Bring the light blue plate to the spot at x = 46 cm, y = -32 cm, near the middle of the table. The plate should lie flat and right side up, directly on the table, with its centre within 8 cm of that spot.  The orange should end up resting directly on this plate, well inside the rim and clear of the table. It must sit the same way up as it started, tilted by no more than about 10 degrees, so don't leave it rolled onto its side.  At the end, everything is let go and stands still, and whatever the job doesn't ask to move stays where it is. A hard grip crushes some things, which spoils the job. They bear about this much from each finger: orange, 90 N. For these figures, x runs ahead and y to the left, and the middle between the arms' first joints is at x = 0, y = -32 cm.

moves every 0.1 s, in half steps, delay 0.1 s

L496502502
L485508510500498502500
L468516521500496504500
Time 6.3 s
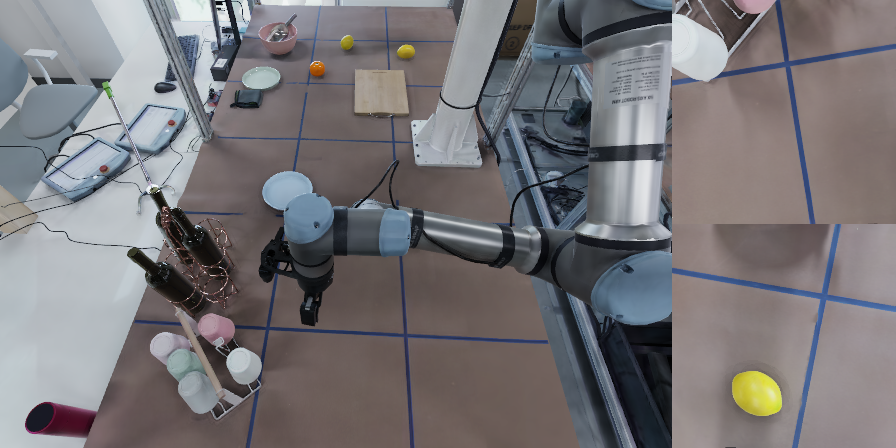C556 R507696726501600496487504599087 L490689327501600495521504598087

L446526538501494506500
L423538558501492508500
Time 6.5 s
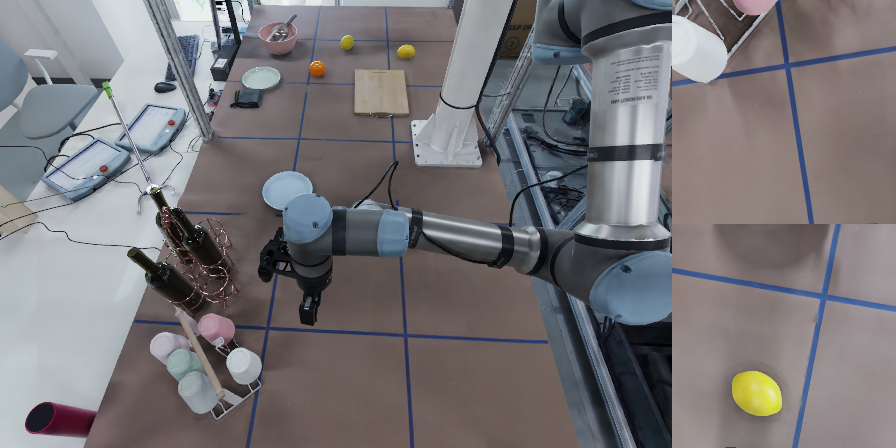C556 R507696726501600496487504599087 L489690327500600495520504598087

L405550578503490512500
L392562599505488514500
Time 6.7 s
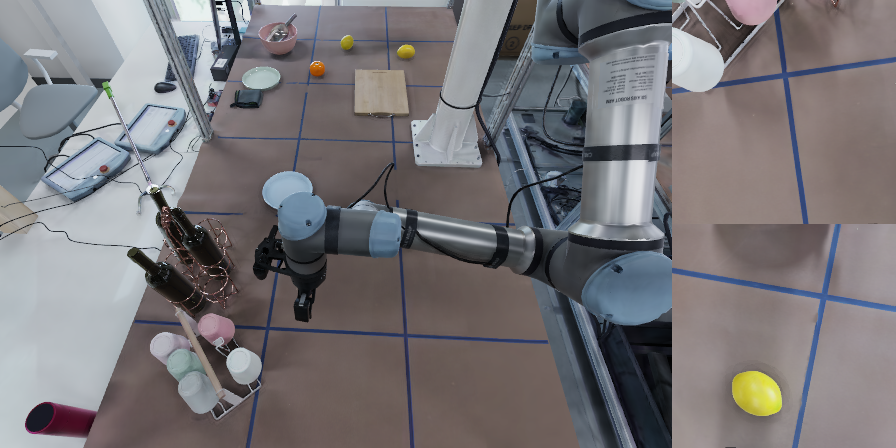C556 R507696726501600496487504599087 L484692330499600496518505598087

L382574623510486515500
L378584645514484515500
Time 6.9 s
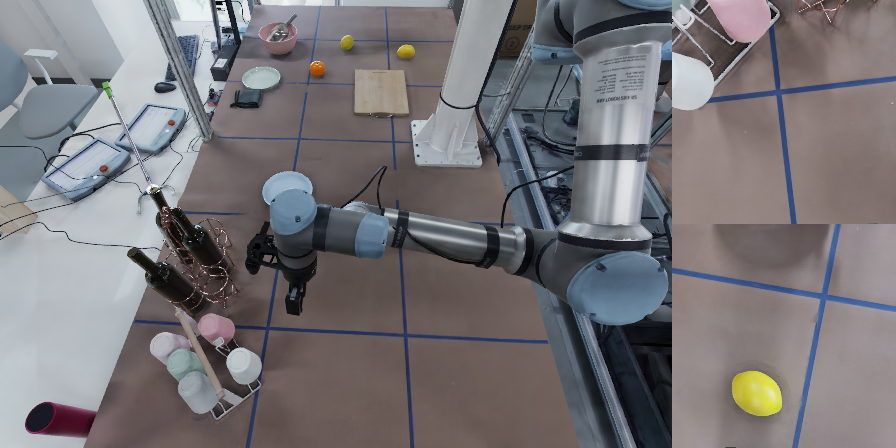C556 R507696726501600496487504599087 L478695336496600496516504599087

L378592669518482514500
L385600691522480514500
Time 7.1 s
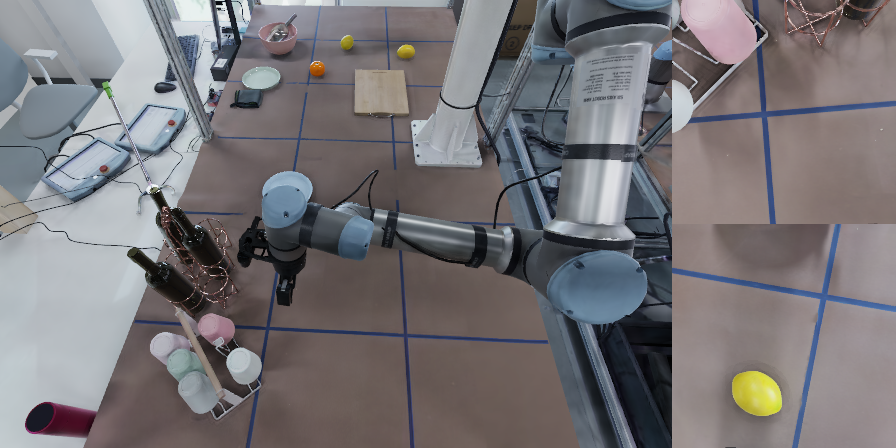C556 R507696726501600496487504599087 L471700343493600498512502599087

L395606712525480511500
L425582668521484508500
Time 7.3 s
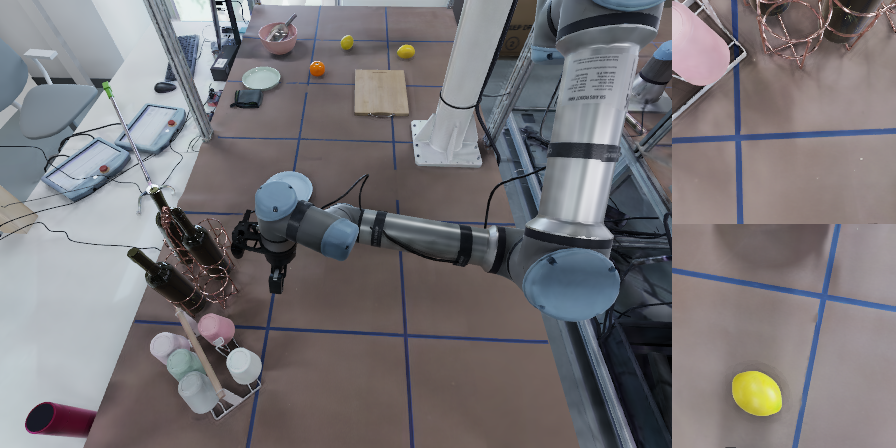C556 R507696726501600496487504599087 L463706354490599502508499600087

L438584679523484506500
L451588692526482503500
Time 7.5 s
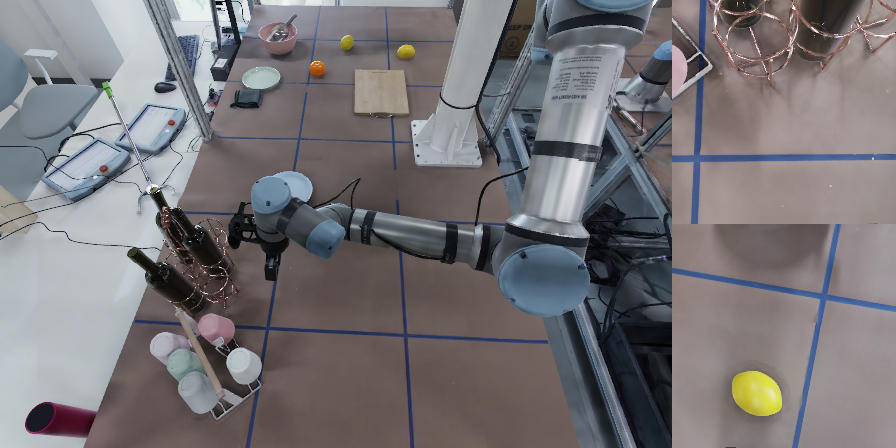C556 R507696726501600496487504599087 L458712366488599507505494600087

L461596713530480501500
L473600732534480499500
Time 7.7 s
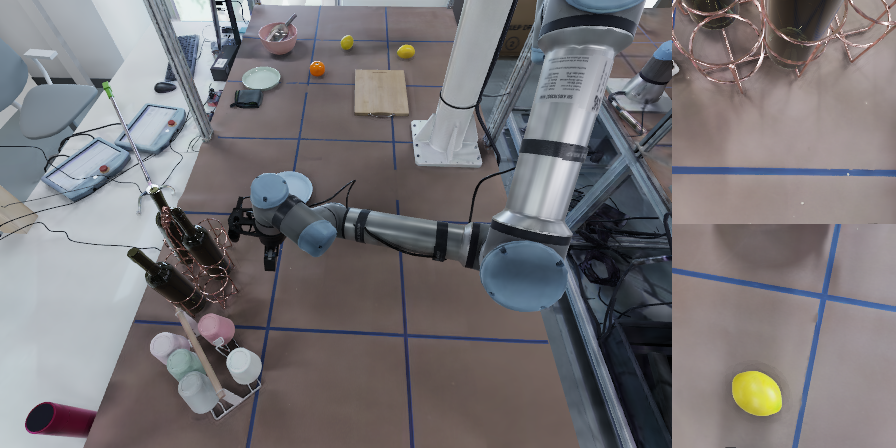C556 R507696726501600496487504599087 L455717376486598511501489599087

L488600740538480494500
L504594739537480492500
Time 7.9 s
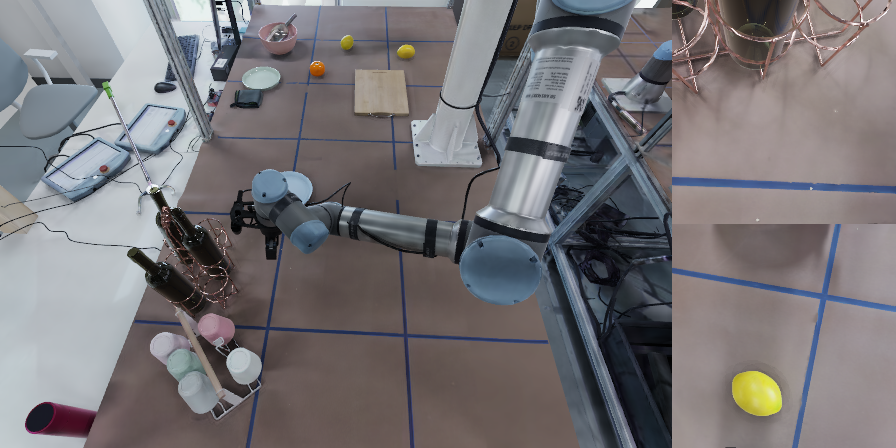C556 R507696726501600496487504599087 L453723390486598517497482598087

L519586727537482490500
L529578710535482486500
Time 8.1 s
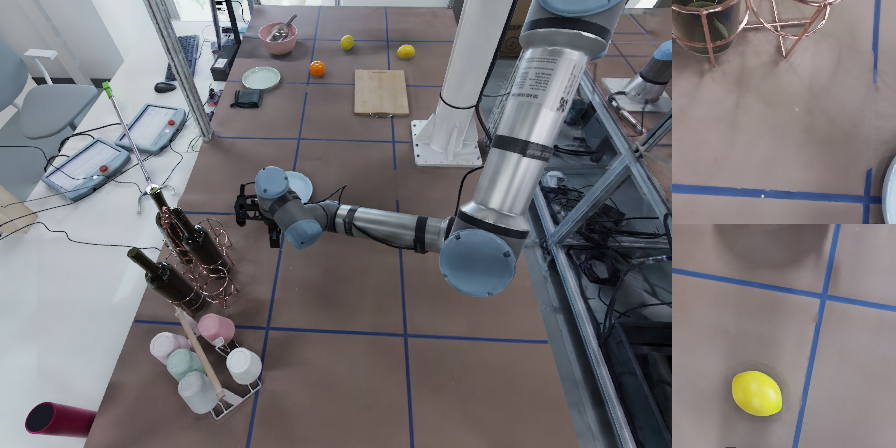C556 R507696726501600496487504599087 L453729404486596524493475596087

L537566687533484487500
L538556661527488487500
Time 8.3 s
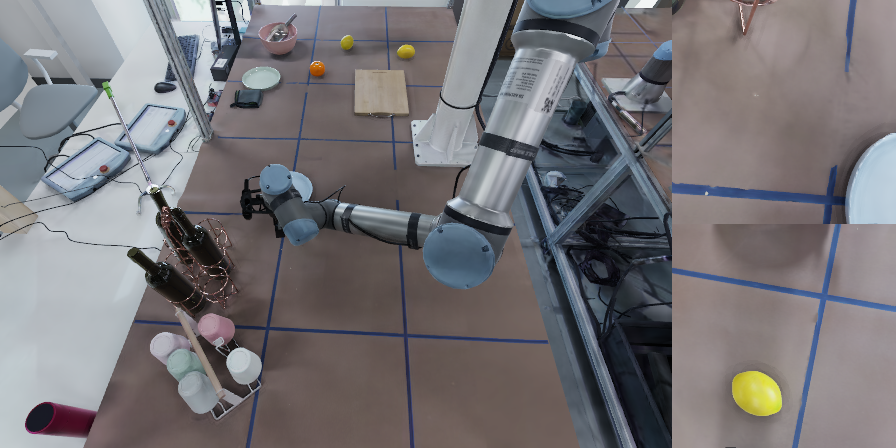C556 R507696726501600496487504599087 L454733417487594531488468594087

L535544629523490488500
L528530594517494490500
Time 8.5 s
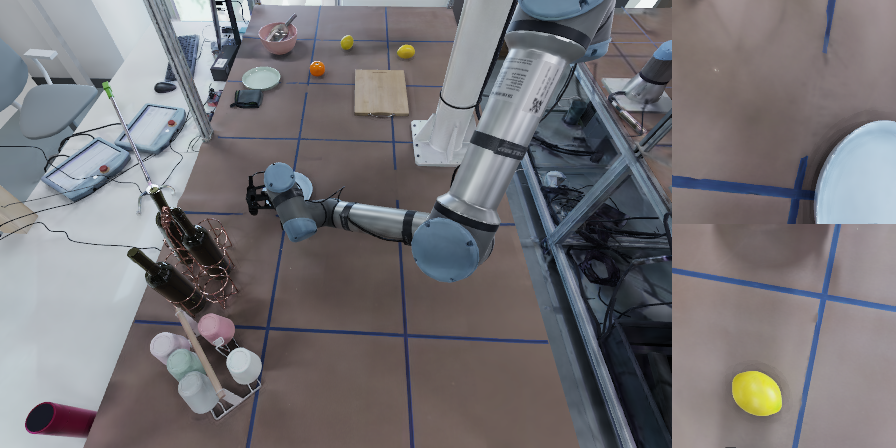C556 R507696726501600496487504599087 L456737427489593536485463591087

L518520560511496493500
L512510537506498497500
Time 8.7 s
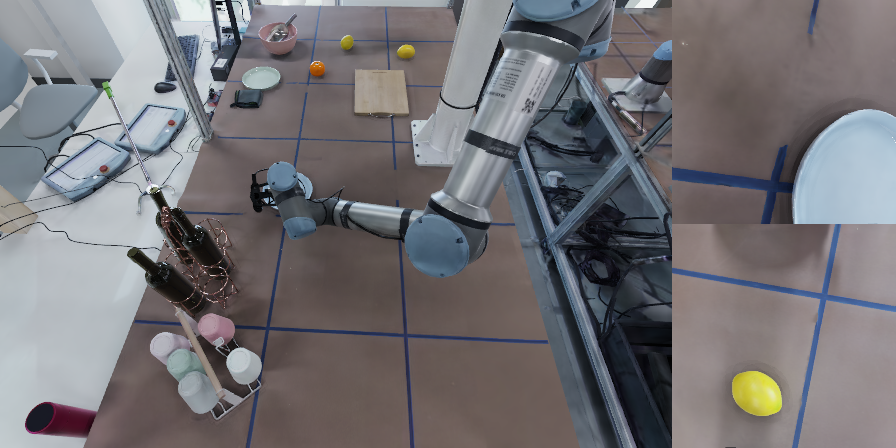C556 R507696726501600496487504599087 L458739433490591539482459590087

L506506519
L503502512
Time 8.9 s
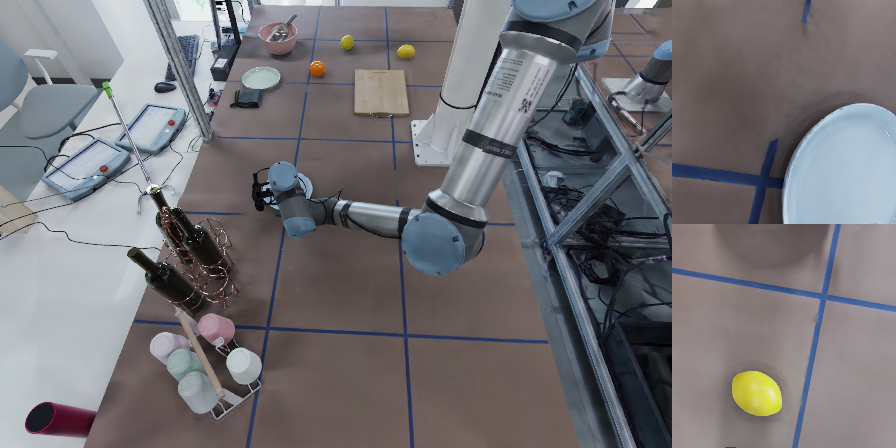C556 R507696726501600496487504599087 L459740435491591541481458589087

L501502508
L501500506
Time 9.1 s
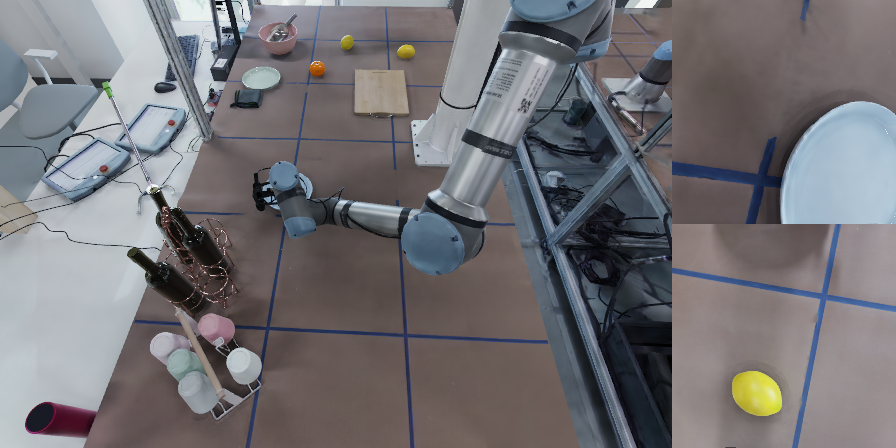C556 R507696726501600496487504599087 L459740436491591541481458589087

L501498506
L500498504
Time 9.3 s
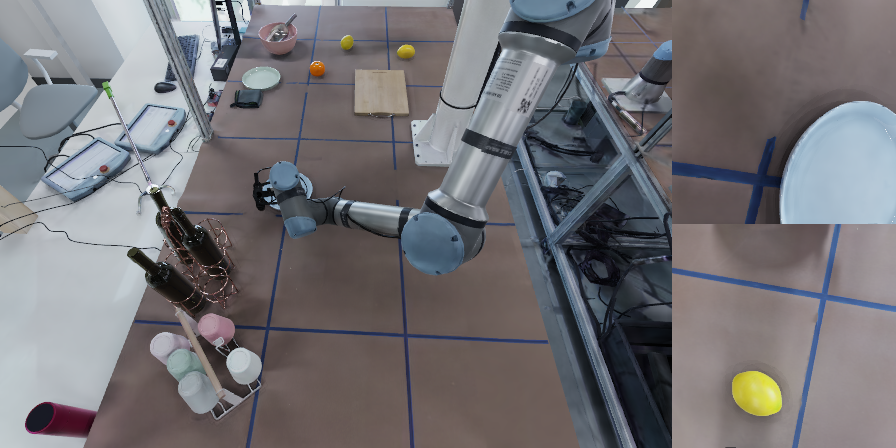C556 R507696726501600496487504599087 L459740436491591541481458589087

hold
hold
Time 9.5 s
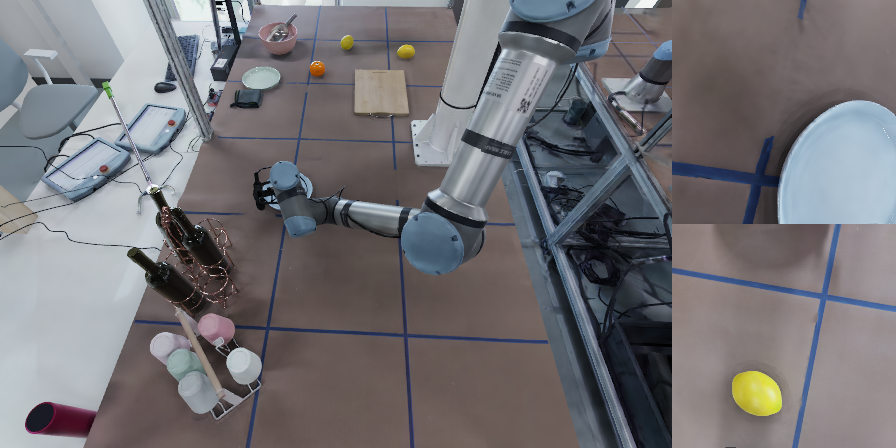C556 R507696726501600496487504599087 L459740436491591541481458589087

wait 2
R491506493
R469522473504500500500
R436546440506500497500
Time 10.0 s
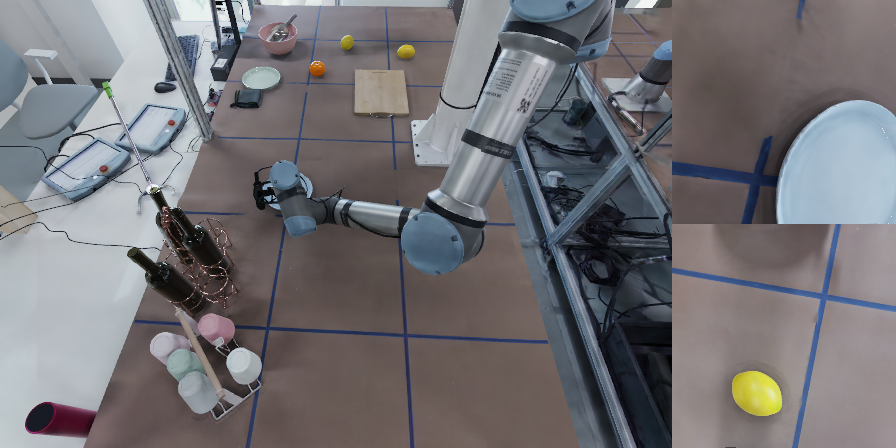C556 R506696726501600496487504599087 L459740437491591541481458589087

R397574398510500497500
R368606349512500497500
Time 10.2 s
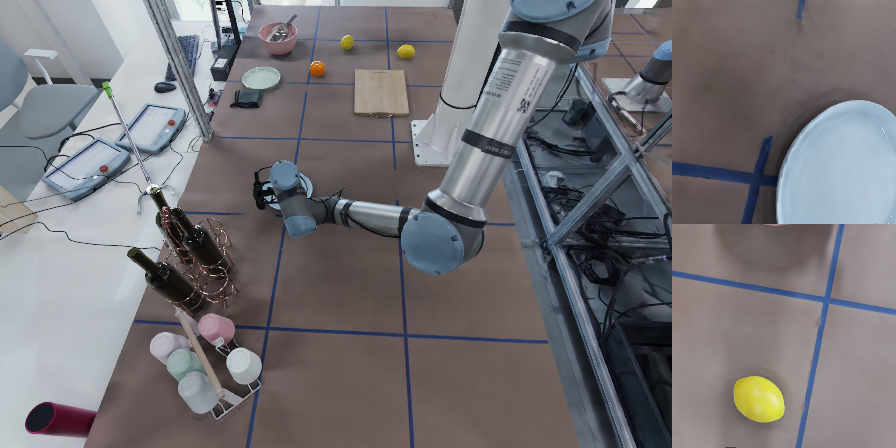C556 R503698723502600497487503599087 L459740437491591541481458589087

R351634296512498499500
R382612327508498501500
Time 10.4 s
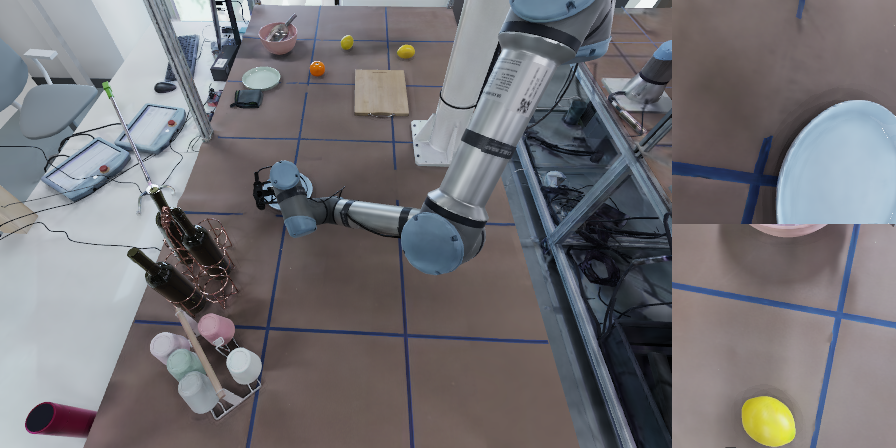C556 R496704715502600499487501599087 L459740437491591541481458589087

R388628290506500501500
R401638261502500504500
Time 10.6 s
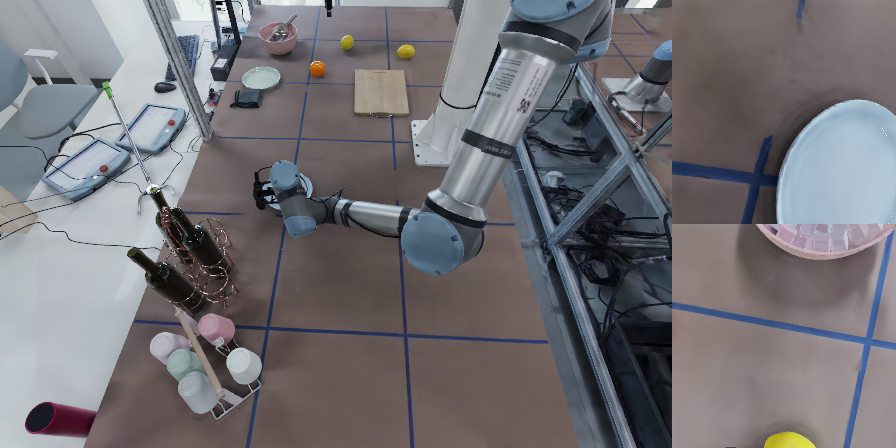C556 R488711704503600502487499599087 L459740437491591541481458589087

R428612302
R439622277
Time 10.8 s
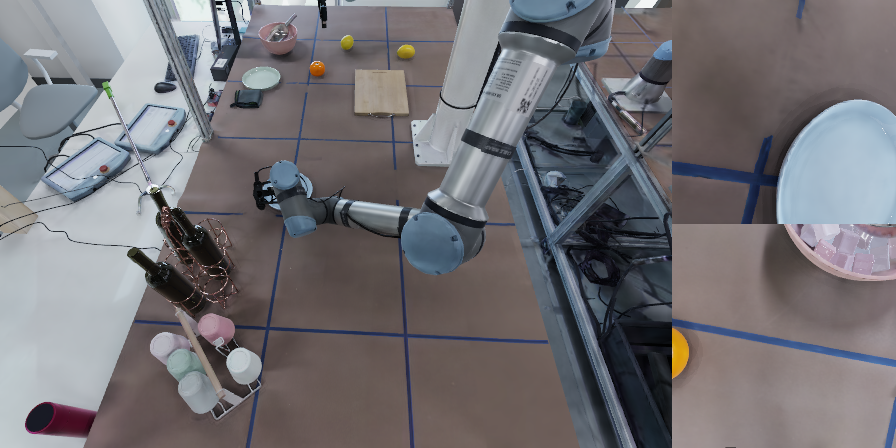C556 R481719691502600503487498599087 L459740437491591541481458589087

R455620271496502502500
R469594318
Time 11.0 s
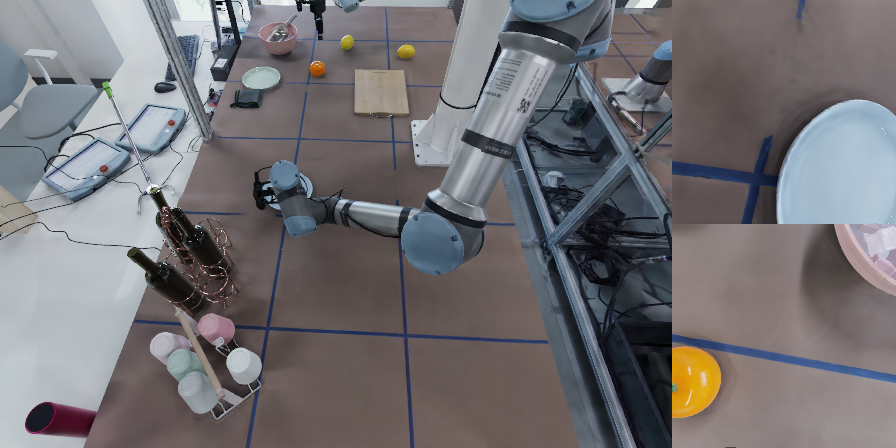C556 R478726678501600503487498599087 L459740437491591541481458589087

R480586327494502503500
R490566364
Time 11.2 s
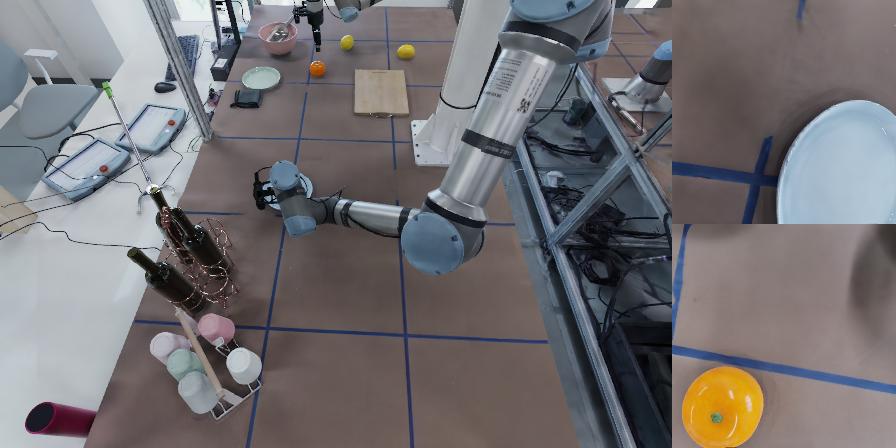C556 R475733666501600502487498599087 L459740437491591541481458589087

R494546404
R498528438
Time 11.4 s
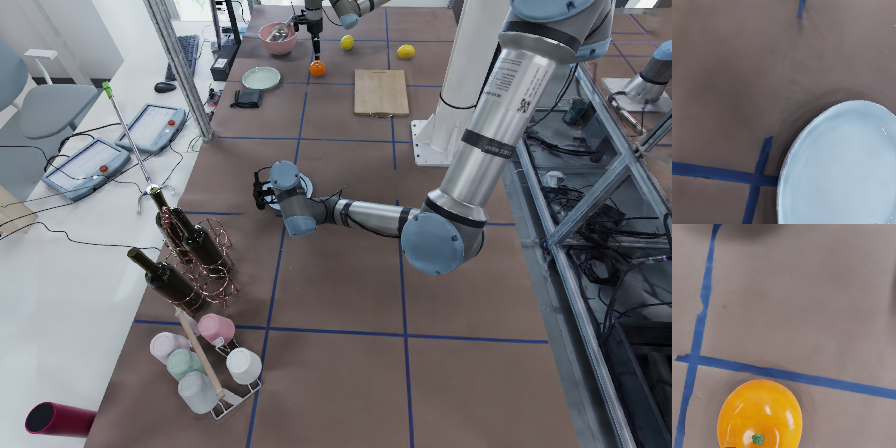C556 R475737658501600501488499599087 L459740437491591541481458589087

R499516466
R498508482
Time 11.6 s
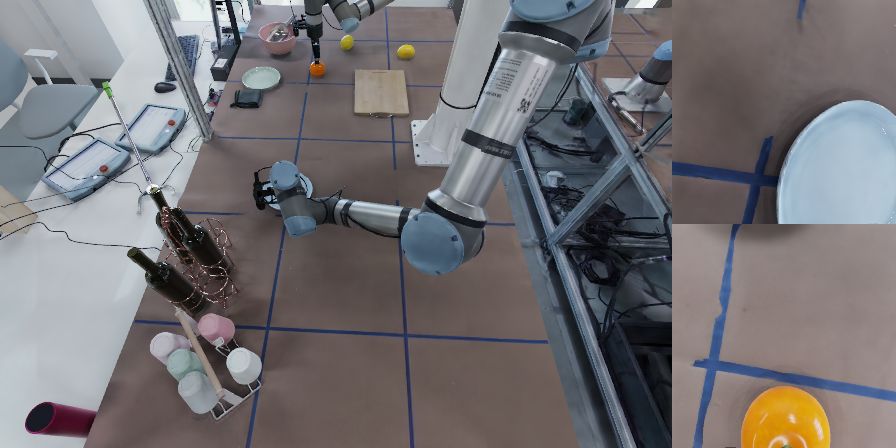C556 R474739653500600500488500599087 L459740437491591541481458589087

R499504490
R499502494
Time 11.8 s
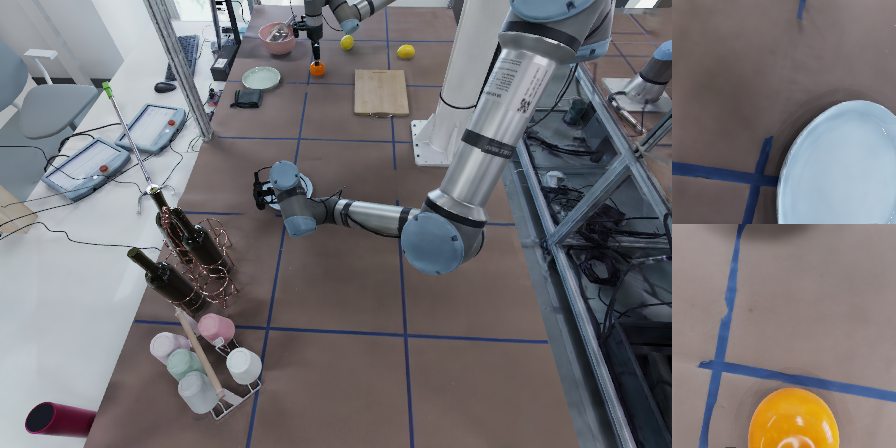C556 R474740652500600500488500599087 L459740437491591541481458589087

hold
hold
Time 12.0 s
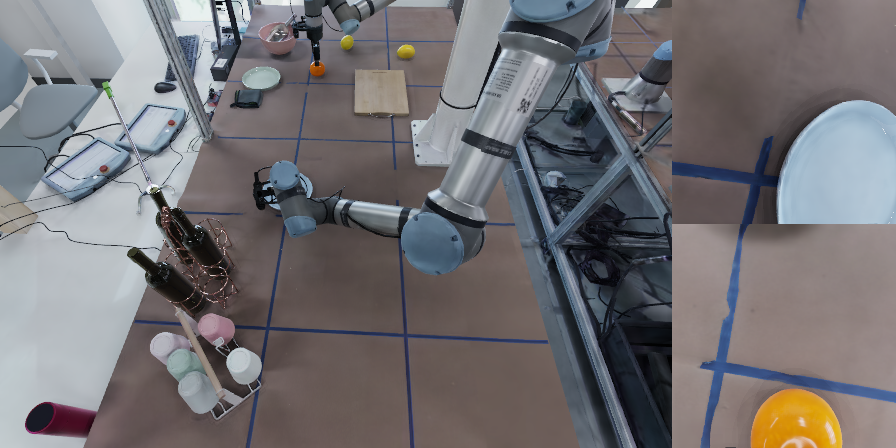C556 R474740652500600500488500599087 L459740436491591541481458589087

hold
hold
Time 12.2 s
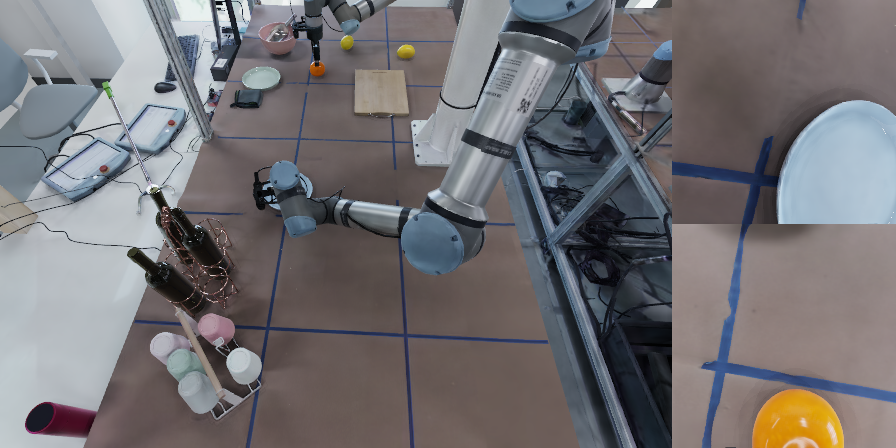C556 R474740651500600500488500599087 L459740436491591541481458589087

hold
R500508502 L500512498500500500460
R500516500 L500522498500500500460
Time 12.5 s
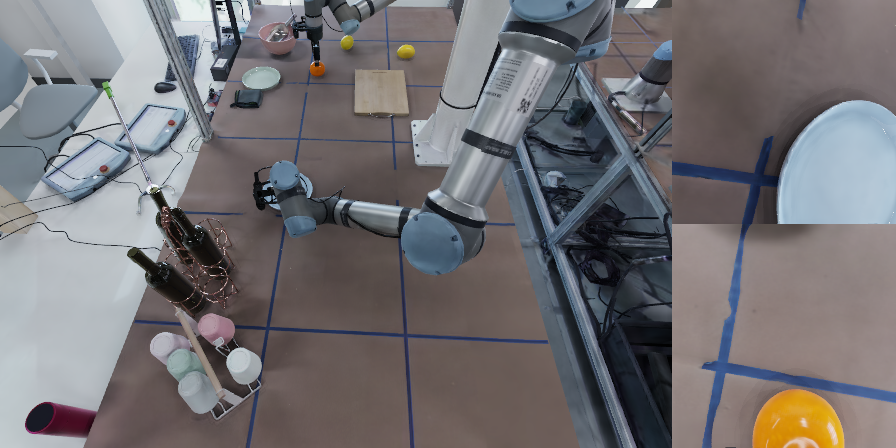C556 R474740651500600500488500599087 L459740436491591541481458589087

R500524500 L498532496500500500460
R502528498 L500536500
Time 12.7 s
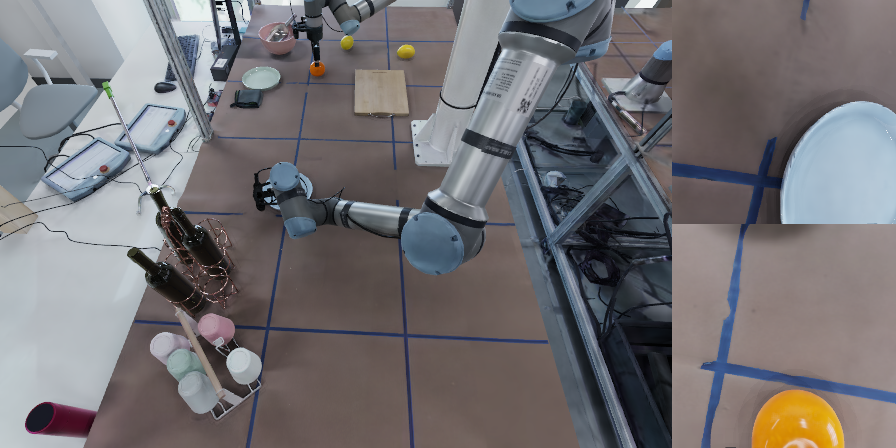C556 R474741651500600500488500599087 L459741436491591541481458589080

R502528498 L498536502500500500460
R502524498 L500530502500500500463
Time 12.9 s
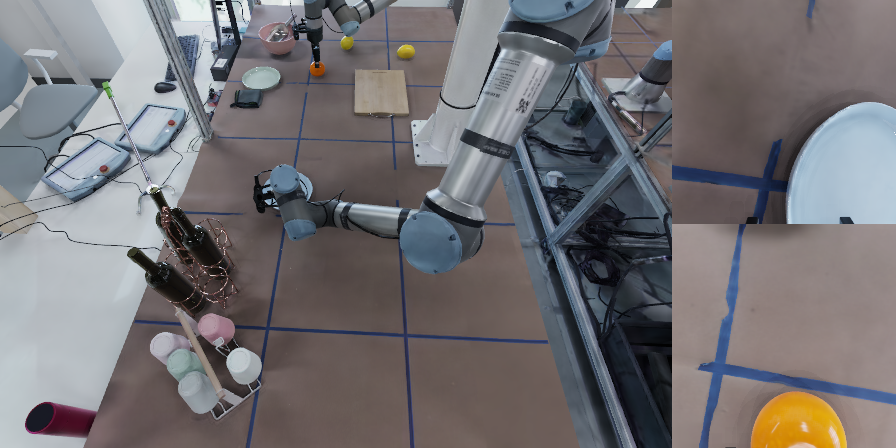C556 R474742651500600500488500599087 L459743435491591541481458589052

R500522498 L498526504500500500473
R500522500 L499524508502500500474
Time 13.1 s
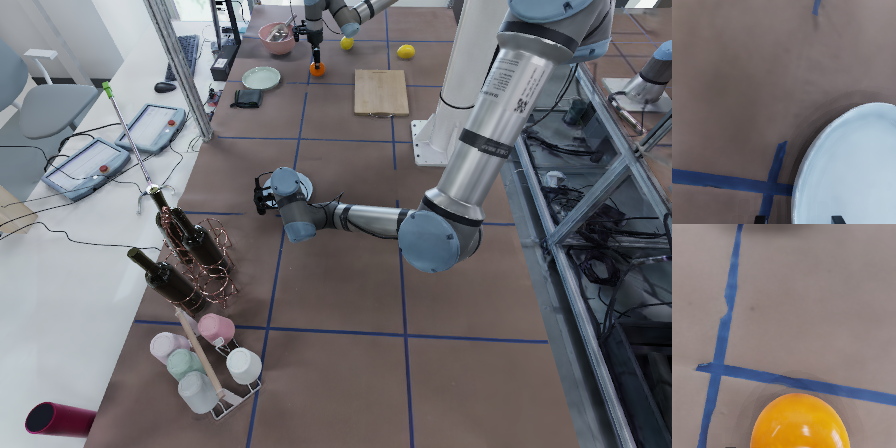C556 R475744651500600500488500599087 L459745435491591541481458589040

R500524500 L499524510502500500487
R500524500 L499522512
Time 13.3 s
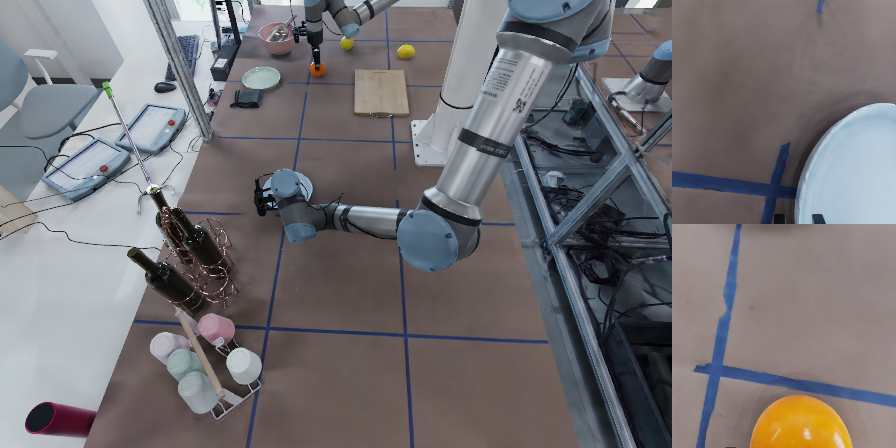C556 R474745651500600500488500599087 L459747435491591541481458589021

R500522500 L499522512
R500520500 L499520512
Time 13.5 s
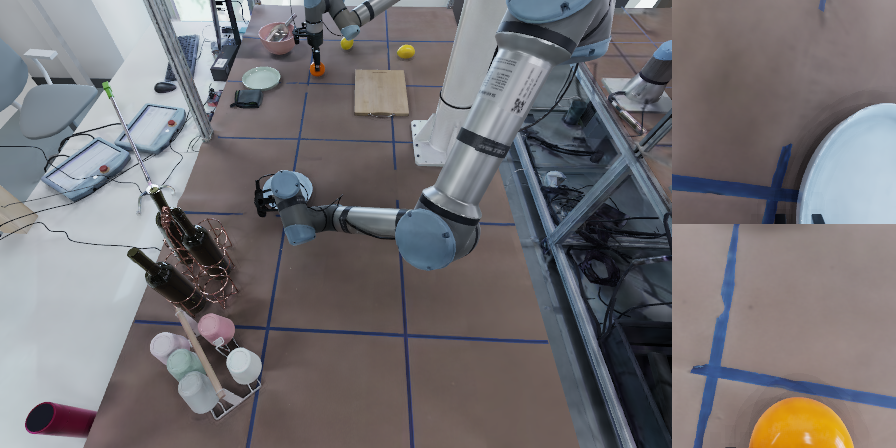C556 R474747651500600500488500599087 L459748436491591541481458589020

R500516500 L499516510
R500516500 L501512510
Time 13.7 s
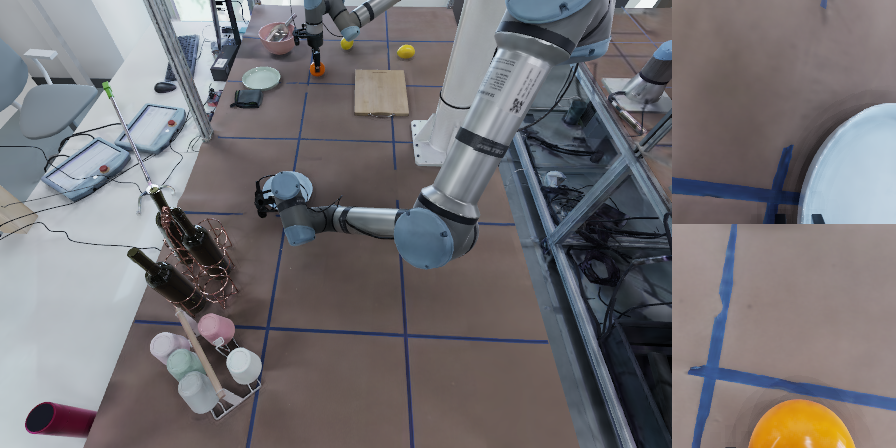C556 R474748651500600500488500599087 L458749436491591541481458589020

R500514500 L501510508
R500514500 L501508508
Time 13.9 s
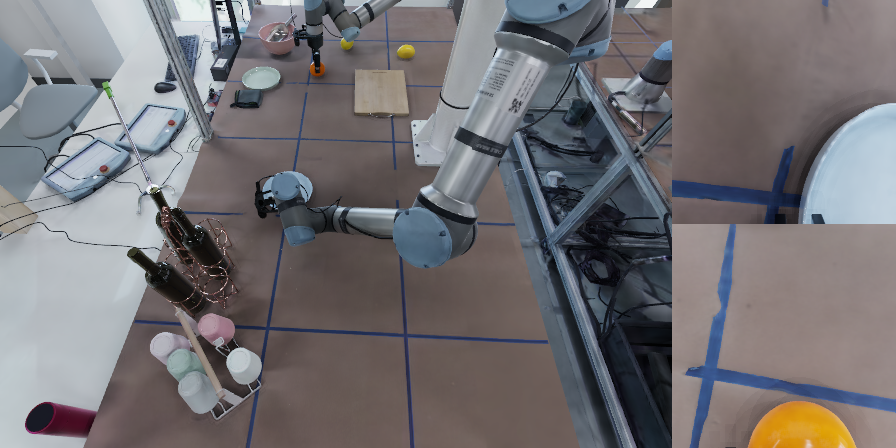C556 R474749651500600500488500599087 L458750436491591541481458588020

R500512500 L501506508
R500512500 L501506508
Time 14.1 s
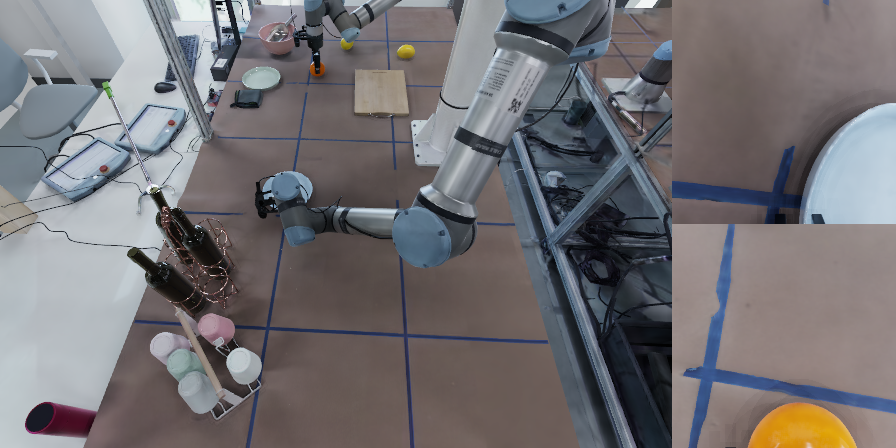C556 R474749651500600500488500599087 L458750436491591541481458588020

R500510500 L501504508
R500510500 L501504508
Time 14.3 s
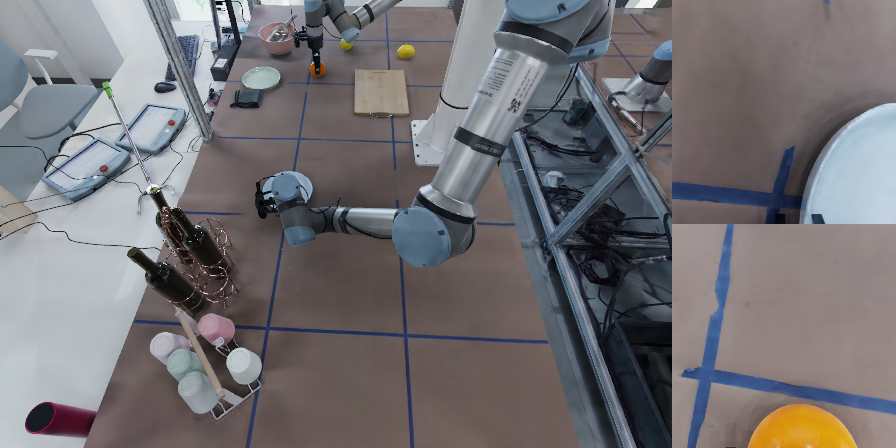C556 R474750651500600500488500599087 L458751436491591541481458588020

R500510500 L501504508
R500510500 L501504508
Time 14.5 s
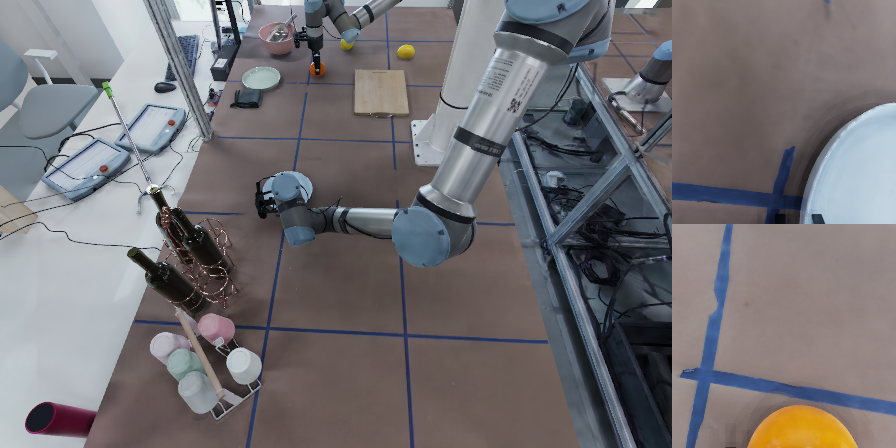C556 R474751651500600500488500599087 L458751437491591541481458588020

R502508500 L501504506
R502508500 L501504506
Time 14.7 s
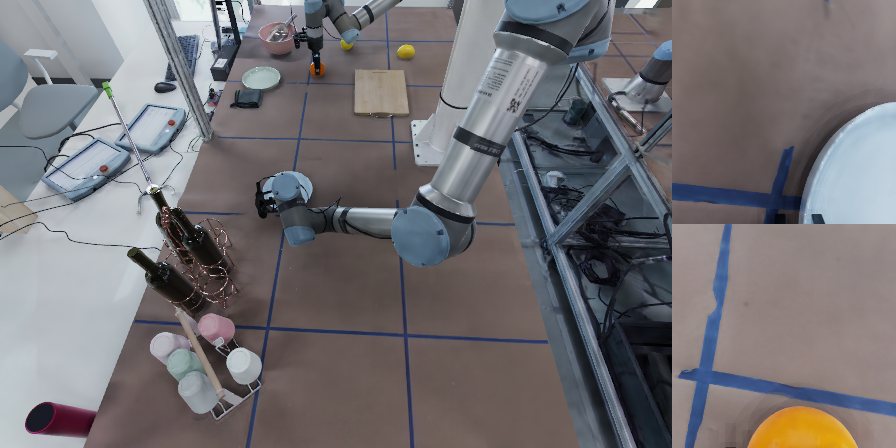C556 R474751651500600500488500599087 L458751437491591541481458588020

R500508500 L500502504
R500508500 L500502504
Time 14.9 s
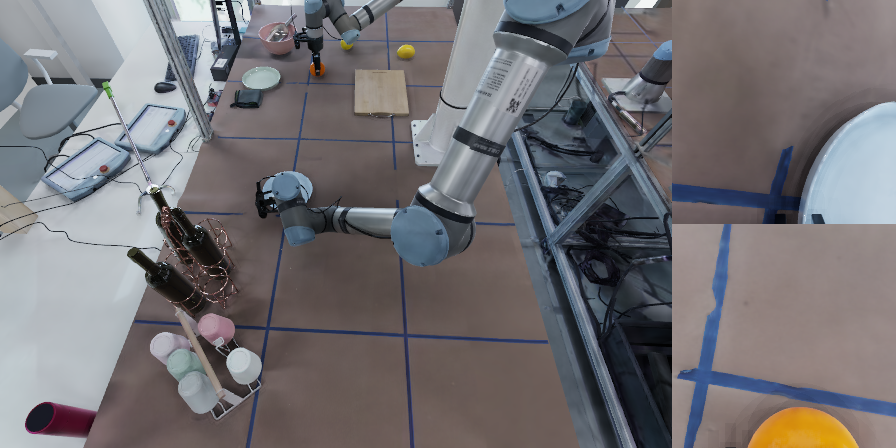C556 R475752651500600500488500599087 L458752437491591541481458588020

R500508500 L500502502
R500508500 L500502502
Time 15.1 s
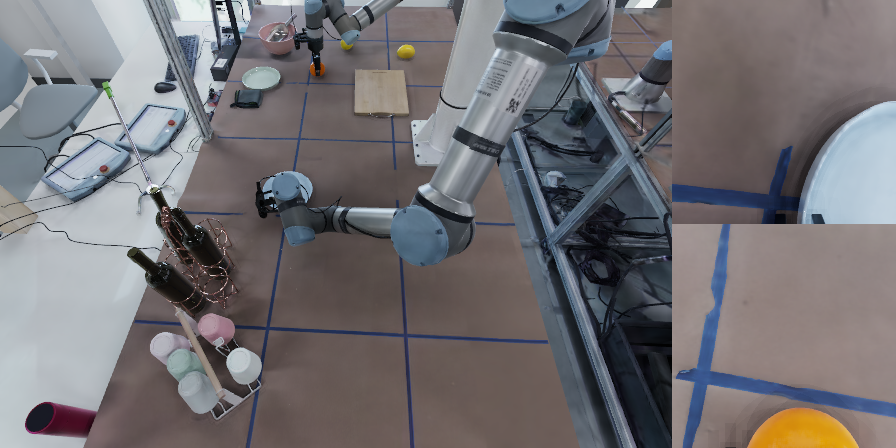C556 R475752651500600500488500599087 L458752438491591541481457588020

R500508500
R500506500
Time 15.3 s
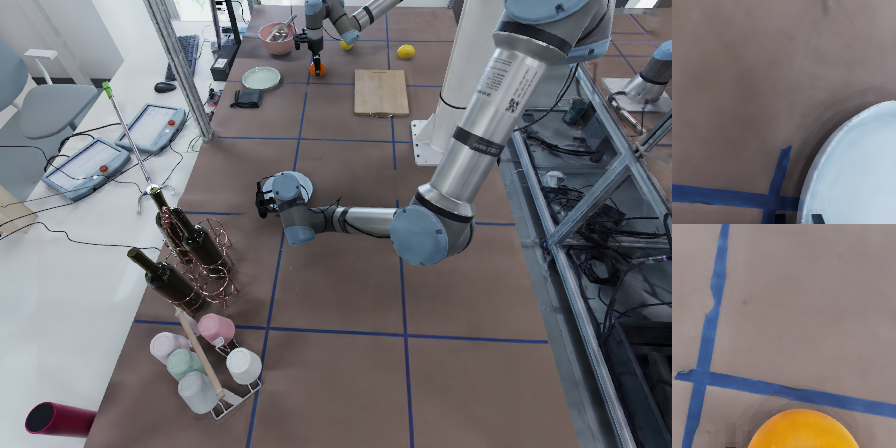C556 R475753651500600500488500599087 L458752438491591542481457588020

hold
hold
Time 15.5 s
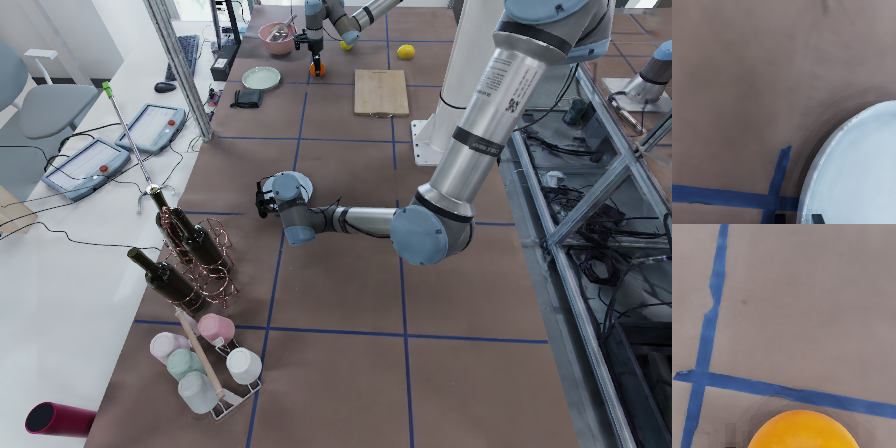C556 R475753651500600500488500599087 L458752438491590542481457588020

hold
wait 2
R500500500500500500460 L500500500500500500479
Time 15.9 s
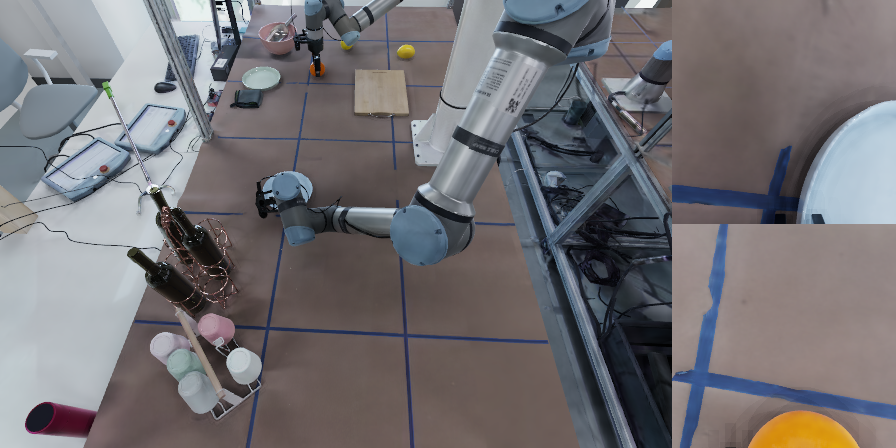C556 R475753651500600500488500599087 L458752438491591542481457588020

R500498500500500500460 L500500500500500500479
R500498500500500500460 L500500500500500500479
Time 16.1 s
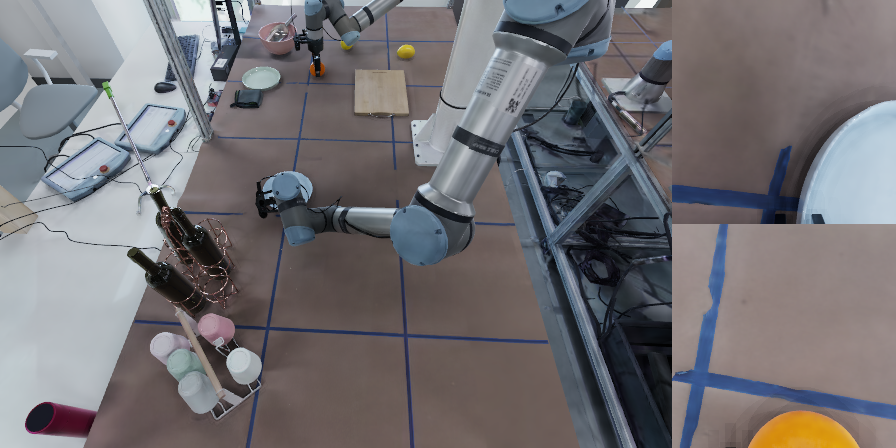C556 R475753651500600500488500599087 L458752438491591542481457588020

hold
R500498500500500500460 L500500500500500500494
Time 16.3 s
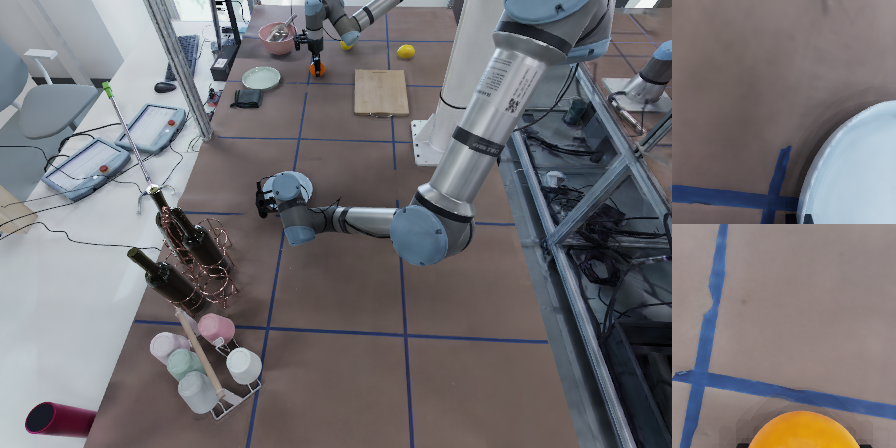C556 R475753651500600500488500599070 L458752438491590542481457588005

R500498500500500500460 L500500498
R500498500500500500460 L500498498
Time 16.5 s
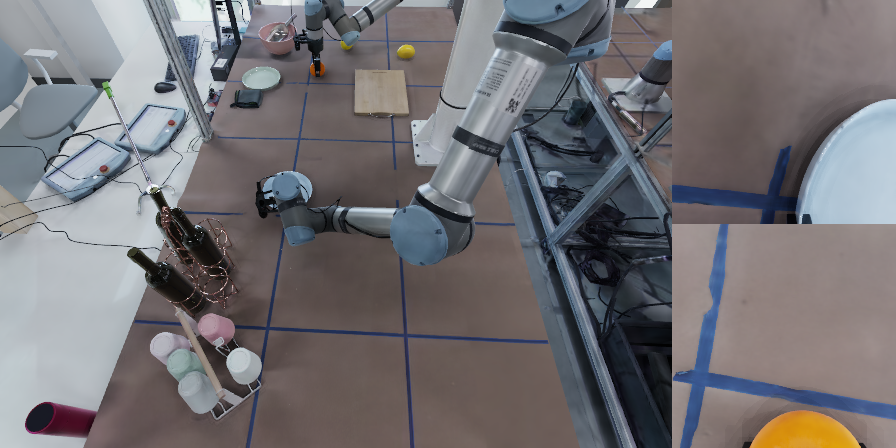C556 R475753651500600500488500599066 L458752438491590542481457588004

R500498500500500500460
R500482498 L500484500
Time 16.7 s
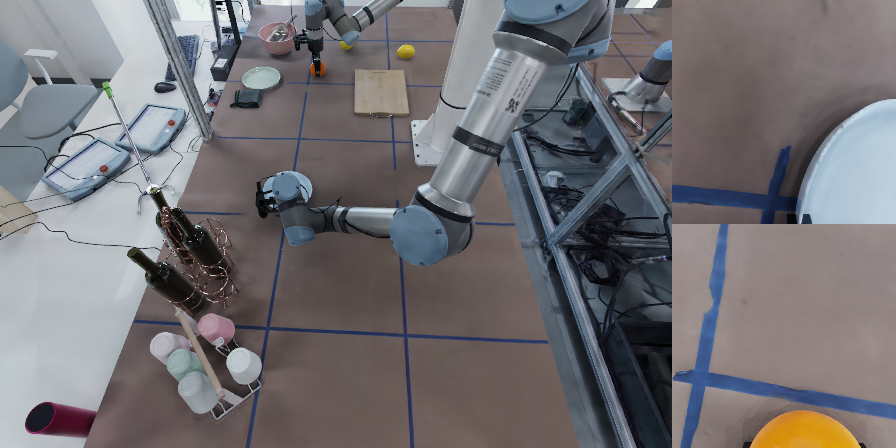C556 R475753651500600500488500599066 L458752438491590542481457588004

R500466498 L500470502
R503438486 L505442510
